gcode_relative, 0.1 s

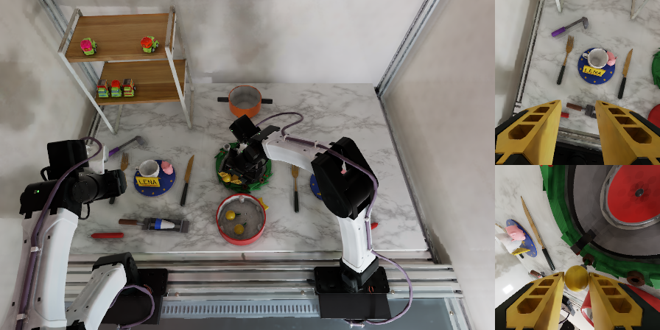R 308 43 59, -4 53 -85, -25 -83 -51, 29. L 219 343 198, 53 10 -84, 18 -98 0, 41. Camera -109 -6 850, 50 -1 -86, -1 -100 1

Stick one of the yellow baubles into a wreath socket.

T1 G91 G1 X0.0 Y0.1 Z-4.6 A0.0 B0.0 C-0.1 S22.7
T2 G91 G1 X0.0 Y0.0 Z0.0 A0.0 B0.0 C0.0 S41.8
